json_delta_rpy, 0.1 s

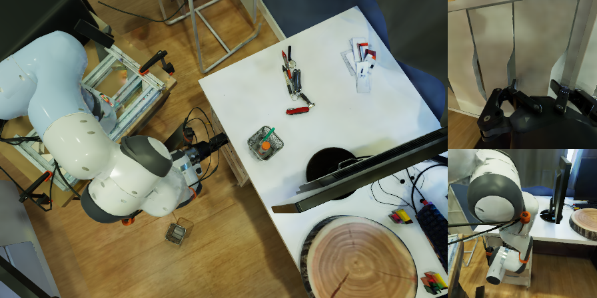R 365 290 -109, 34 91 -24, 9 23 97, 88. Camera 526 42 1038, -13 16 -98, 78 63 0

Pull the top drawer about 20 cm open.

{"arm": {"position": {"x": -0.2, "y": -0.3, "z": -4.9}, "rotation": {"roll": -0.3, "pitch": -0.2, "yaw": 0.0}}}
